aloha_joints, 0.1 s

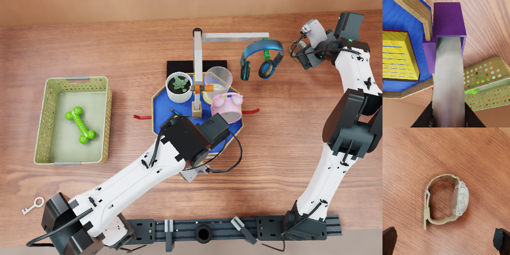R joints -16 136 111 -32 -16 -48, 576 -374 81, 59 11 -80, 50 -82 26, 84. L joints -52 89 79 -86 -29 80, 216 107 195, 32 37 -87, -74 68 1, 21. Camera 33 31 895, 32 0 -95, -2 -100 -1
[-0.912, 1.557, 1.385, -1.496, -0.501, 1.388, 0.22, -0.275, 2.367, 1.935, -0.554, -0.280, -0.830, 0.90]

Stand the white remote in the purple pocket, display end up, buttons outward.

[-0.914, 1.540, 1.349, -1.465, -0.503, 1.386, 0.00, -0.275, 2.367, 1.935, -0.554, -0.280, -0.830, 0.90]
